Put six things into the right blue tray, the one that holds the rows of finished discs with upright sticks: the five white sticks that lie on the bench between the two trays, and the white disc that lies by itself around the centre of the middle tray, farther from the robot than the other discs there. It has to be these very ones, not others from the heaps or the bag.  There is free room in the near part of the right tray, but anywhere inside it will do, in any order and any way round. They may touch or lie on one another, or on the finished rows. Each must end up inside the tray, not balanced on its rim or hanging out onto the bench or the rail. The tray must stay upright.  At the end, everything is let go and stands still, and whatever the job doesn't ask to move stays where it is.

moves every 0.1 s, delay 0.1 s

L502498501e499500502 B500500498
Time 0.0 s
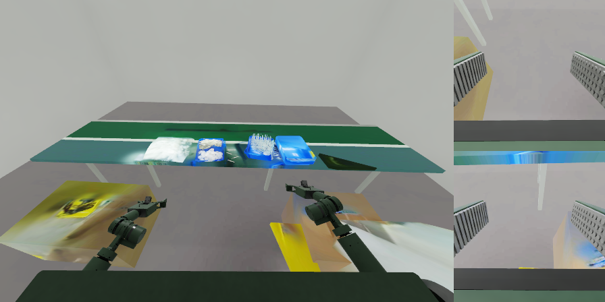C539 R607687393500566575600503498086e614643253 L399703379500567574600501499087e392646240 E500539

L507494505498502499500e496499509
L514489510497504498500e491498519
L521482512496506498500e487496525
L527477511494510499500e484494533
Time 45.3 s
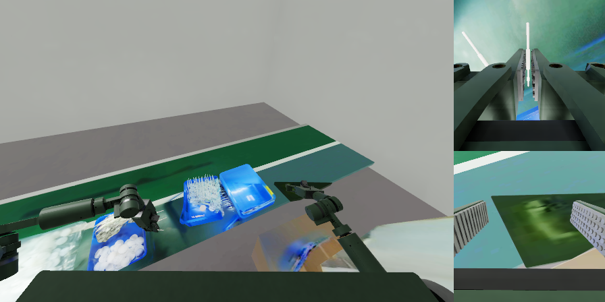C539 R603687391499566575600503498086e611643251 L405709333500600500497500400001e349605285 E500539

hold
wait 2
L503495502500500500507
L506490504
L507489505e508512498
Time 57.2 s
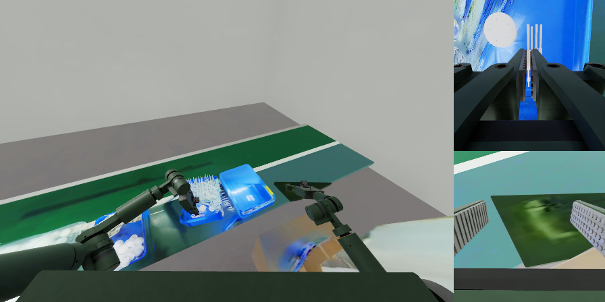C539 R603687391499566575600503498086e611643251 L457705354517598504518501402011e398624290 E500539

L495488500
L494487501
L495488501
L495488501
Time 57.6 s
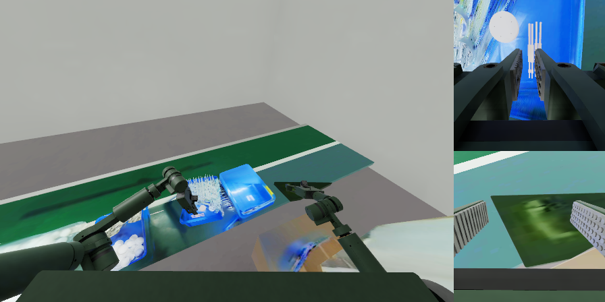C539 R603687391499566575600503498086e611643251 L455700354517598504517501402014e397624291 E500539

L496489501
L496489501
L495487501
L495487501
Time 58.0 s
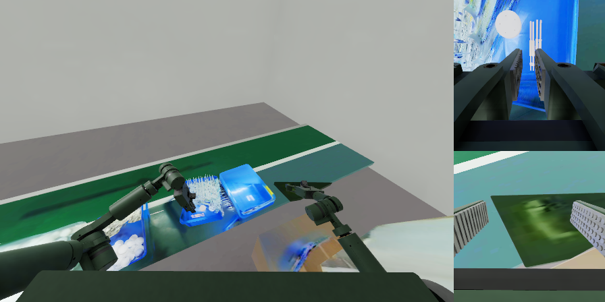C539 R603687391499566575600503498086e611643251 L453695355517599504517501402014e395623292 E500539

L495488501
L495487500
L495489500
L497495501
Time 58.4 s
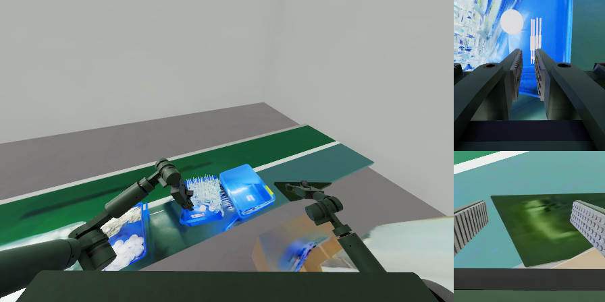C539 R603687391499566575600503498086e611643251 L450690355517598504517501402014e394622292 E500539

hold
hold
hold
L496502502e494498502
L482509505500500502500e480491506
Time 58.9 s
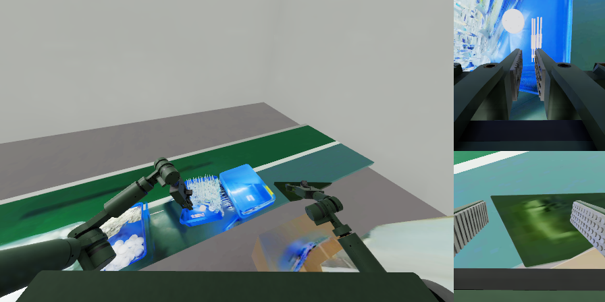C539 R603687391499566575600503498086e611643251 L450690355517598504517501402014e390620293 E500539

L462517507500500505500e464481511
L442523508499498507500e452472512
L424525507498494508500e448465510
L413522503497490508500e448461506
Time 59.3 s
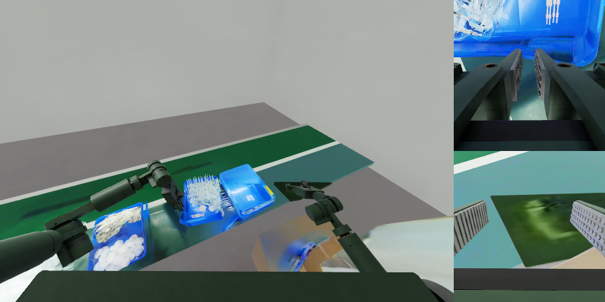C539 R603687391499566575600503498086e611643251 L427700358508600503521501402014e374610296 E500539

L412517500497488507500e454462501
L424511499498489505500e464469498
L452505498499492503500e479481498
L482501500500497502500e494493499
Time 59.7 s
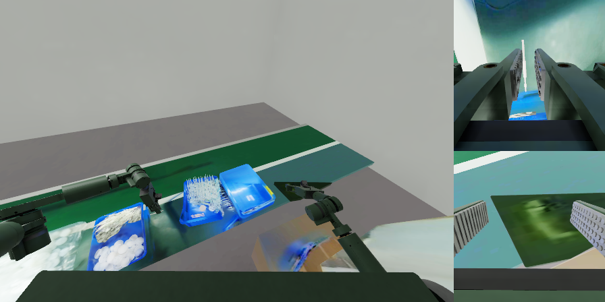C539 R603687391499566575600503498086e611643251 L396705357501600500536500407014e358598297 E500539

L497500500
hold
hold
hold
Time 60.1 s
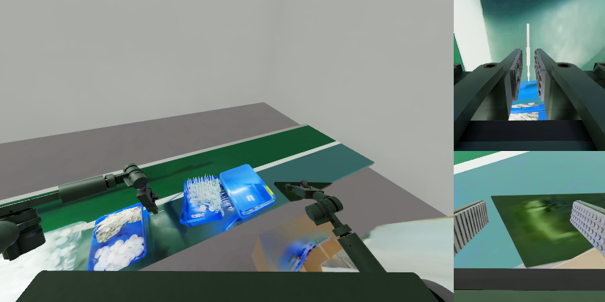C539 R603687391499566575600503498086e611643251 L396705357500600500536500407014e357597297 E500539

L500504500e502502500
L500512500e505505500
L501513500e505506500
L500506500e503503500
hold
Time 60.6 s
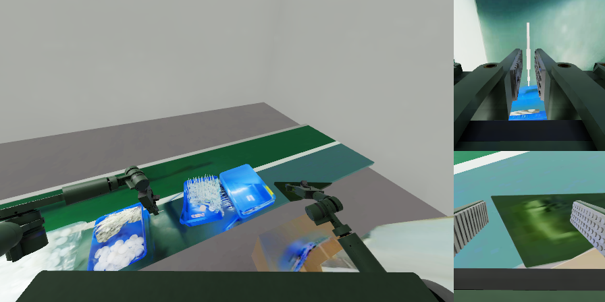C539 R603687391499566575600503498086e611643251 L396709357500600500536500407014e358598297 E500539

hold
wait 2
L500500500500500500495
L500500500500500500495
L500501500500500500495
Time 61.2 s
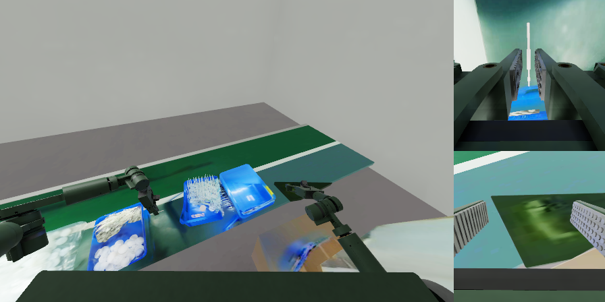C539 R603687391499566575600503498086e611643251 L396709357500600500536500407012e358598297 E500539

L500500500500500500495
L500500500500500500495
L500500500500500500495
hold
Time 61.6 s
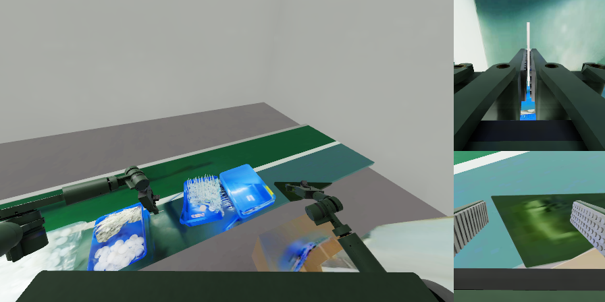C539 R603687391499566575600503498086e611643251 L396709357500600500537500407001e358598297 E500539

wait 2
L500500500500500500507
L504495500
L507490500
L508489500
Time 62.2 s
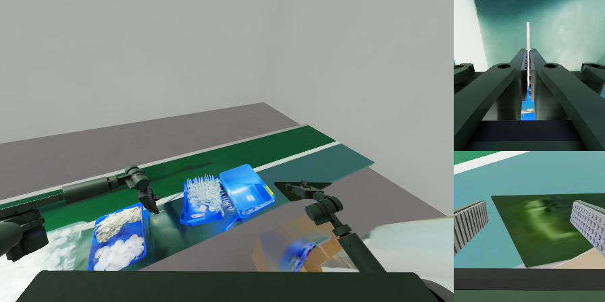C539 R603687391499566575600503498086e611643251 L397707357500600500537500407001e358599297 E500539

L508489500e504514495
L507491500e506519493
L505498498
hold
